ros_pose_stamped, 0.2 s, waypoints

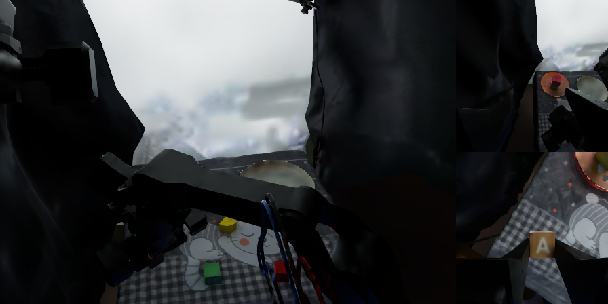R 331 150 93, 26 17 -95, 53 -85 0, 26. L 347 255 425, 81 0 -59, 0 -100 0, 72. Camera -69 73 624, 78 -12 -61, -15 -99 0
right_pose: {position: {x: 0.3315, y: 0.1499, z: 0.0928}, orientation: {x: -0.949, y: -0.273, z: -0.150, w: 0.045}}
right_gripper: {position: 0.0259}
left_pose: {position: {x: 0.3468, y: 0.2548, z: 0.4251}, orientation: {x: -0.891, y: 0.001, z: -0.453, w: 0.000}}
left_gripper: {position: 0.0715}

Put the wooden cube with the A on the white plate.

right_pose: {position: {x: 0.3719, y: 0.1153, z: 0.0862}, orientation: {x: -0.957, y: -0.246, z: -0.149, w: 0.038}}
right_gripper: {position: 0.0196}
left_pose: {position: {x: 0.3466, y: 0.2548, z: 0.4253}, orientation: {x: -0.891, y: 0.001, z: -0.454, w: 0.000}}
left_gripper: {position: 0.0718}
